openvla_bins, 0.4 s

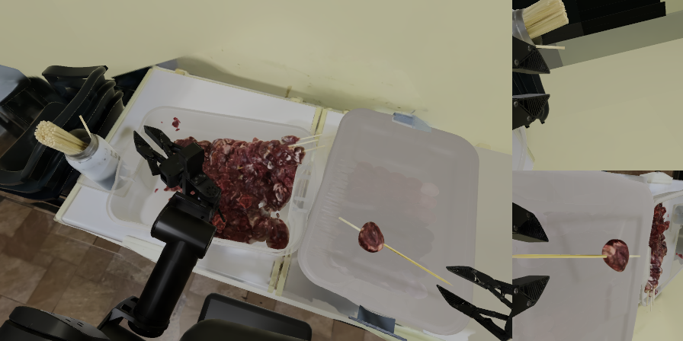R 425 243 607, -55 -27 79, 53 -85 8, 41. L -288 -92 697, -72 -65 24, 66 -54 53, 24. Camera 862, 0 -43 -90

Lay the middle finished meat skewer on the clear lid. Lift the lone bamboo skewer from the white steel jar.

123 102 88 137 140 122 129 100 129 132 128 124 124 63
